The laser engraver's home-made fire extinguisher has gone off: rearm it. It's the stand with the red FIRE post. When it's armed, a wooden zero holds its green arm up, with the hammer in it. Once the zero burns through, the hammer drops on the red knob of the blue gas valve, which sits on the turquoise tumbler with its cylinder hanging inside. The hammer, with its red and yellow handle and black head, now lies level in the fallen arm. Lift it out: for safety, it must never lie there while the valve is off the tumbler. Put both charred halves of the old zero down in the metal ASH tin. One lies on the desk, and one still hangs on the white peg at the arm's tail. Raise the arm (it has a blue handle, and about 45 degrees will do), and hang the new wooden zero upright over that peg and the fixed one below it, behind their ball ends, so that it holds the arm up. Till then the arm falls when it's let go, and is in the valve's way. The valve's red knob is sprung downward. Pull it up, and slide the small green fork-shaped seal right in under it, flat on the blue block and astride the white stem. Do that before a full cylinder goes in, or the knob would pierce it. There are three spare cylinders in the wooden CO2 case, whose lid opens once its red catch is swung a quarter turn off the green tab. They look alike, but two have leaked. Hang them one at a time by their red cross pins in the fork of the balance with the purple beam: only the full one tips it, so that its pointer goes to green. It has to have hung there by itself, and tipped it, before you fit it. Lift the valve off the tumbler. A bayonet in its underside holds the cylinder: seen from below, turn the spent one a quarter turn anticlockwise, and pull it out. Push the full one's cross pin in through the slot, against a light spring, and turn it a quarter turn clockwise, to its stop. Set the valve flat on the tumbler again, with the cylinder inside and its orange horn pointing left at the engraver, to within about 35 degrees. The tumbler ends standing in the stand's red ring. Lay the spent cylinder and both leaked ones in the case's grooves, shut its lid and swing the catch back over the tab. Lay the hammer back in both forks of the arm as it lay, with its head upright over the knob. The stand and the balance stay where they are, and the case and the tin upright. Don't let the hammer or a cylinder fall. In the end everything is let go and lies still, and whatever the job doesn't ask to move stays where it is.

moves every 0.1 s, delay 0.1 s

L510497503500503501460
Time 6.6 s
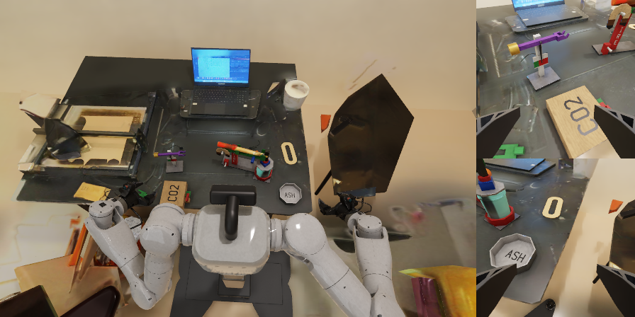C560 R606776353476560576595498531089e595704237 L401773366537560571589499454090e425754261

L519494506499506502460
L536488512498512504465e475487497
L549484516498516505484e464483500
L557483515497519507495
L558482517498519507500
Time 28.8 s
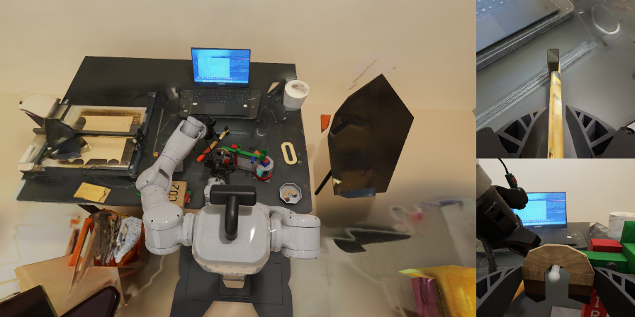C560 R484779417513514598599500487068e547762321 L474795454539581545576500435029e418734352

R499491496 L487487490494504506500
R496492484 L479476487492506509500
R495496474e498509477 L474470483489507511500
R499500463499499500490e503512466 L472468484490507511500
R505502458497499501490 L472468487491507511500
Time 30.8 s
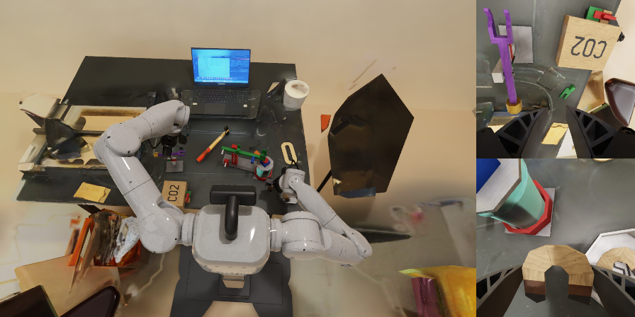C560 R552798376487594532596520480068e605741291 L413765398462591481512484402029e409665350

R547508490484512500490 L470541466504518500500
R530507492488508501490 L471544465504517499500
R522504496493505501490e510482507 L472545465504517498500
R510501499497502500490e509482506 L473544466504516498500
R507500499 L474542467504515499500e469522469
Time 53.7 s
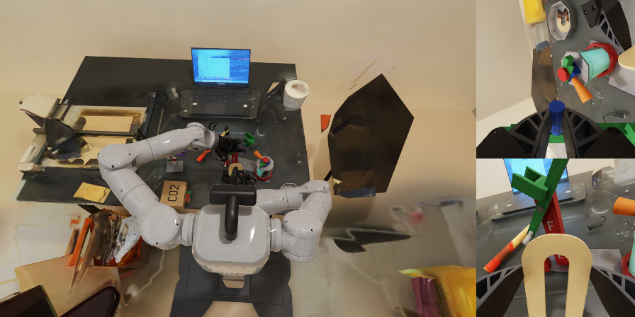C560 R496786396496540592598521495068e578741339 L512756405580558513440579517015e398693351

R474514518512512492490
R483508516509509495490
R488505511506506496490e467514485
R495503505503503498490e484508489
R499504500
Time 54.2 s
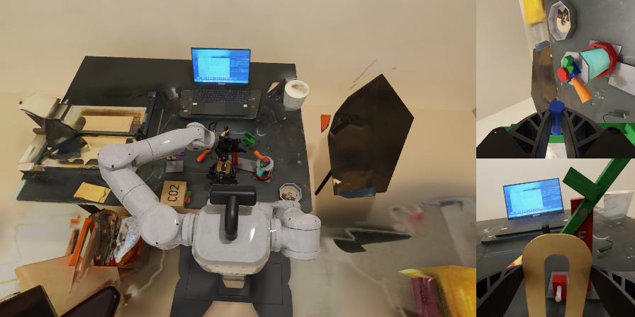C560 R485789404513520597598511484068e553759328 L512756405580558512440579517015e398693351

hold
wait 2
R503500509
R506500516
R508499521e502503494
R509500521e501505490
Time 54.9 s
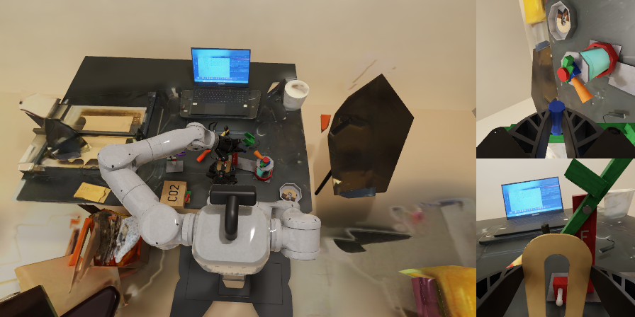C560 R485789408513519597598512484068e552759327 L512756405580558512440579517015e398693351

R510503515
R506501512
R503500507
R502499504e500503495
Re499503494
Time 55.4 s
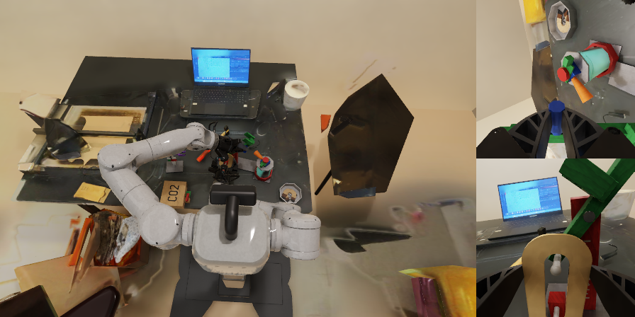C560 R488790414514519597598511484068e552760326 L512756405580558512440579517015e398693351

hold
hold
hold
hold
R500500500500499499518
R500500500500499499518
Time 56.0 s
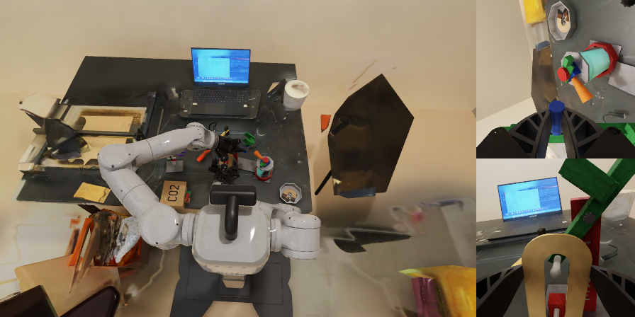C560 R488790414514520597598511484069e552761325 L512756405580558512440579517015e398693351

R501500500500500500514
hold
hold
hold
hold
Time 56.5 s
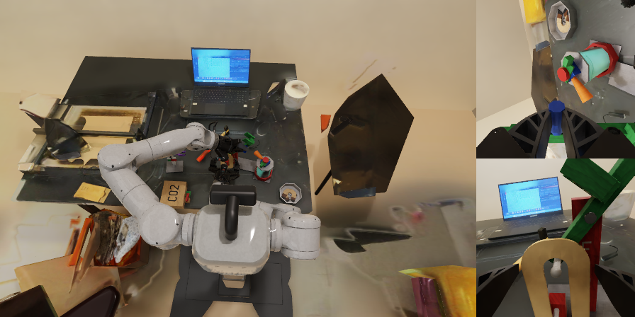C560 R488790414514520597598511484084e552761324 L512756405580558512440579517015e398692351

R499498490 L503503499501500503490
R497496480 L505505498503500507490
R495497477 L506506498503500508490
R496497481e497510476 L505505498502500507490
R498499490e495511475 L504505498502500507490
R500503496 L504505498502500507490
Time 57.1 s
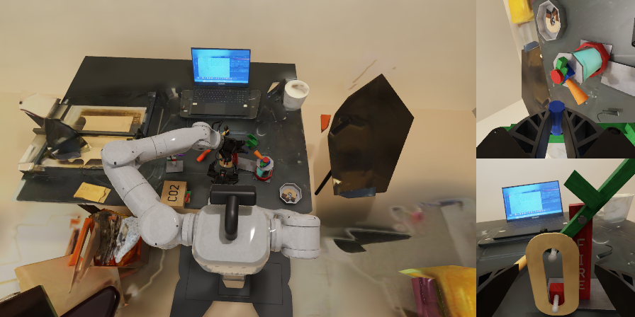C560 R487788406513519597598511485084e553763319 L514758404573567515432571519015e402690354

L504506498502500507490
L504506498503500507490
Re493505484 L505506498503500507490
Re492506481 L505506498502500508490
R501503498 L503504499501500505490
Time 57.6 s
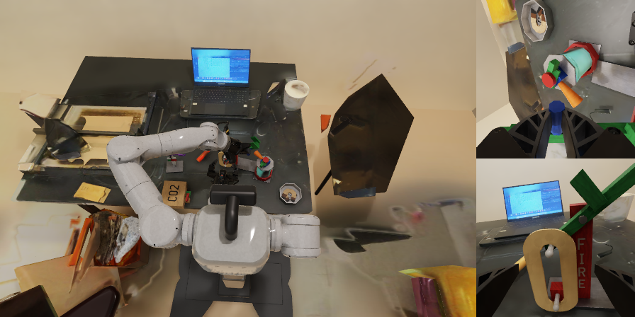C560 R487788406513519597598511485084e551765314 L516761404564575518423560521015e406688357

Le501504501
Le498505500
hold
hold
hold
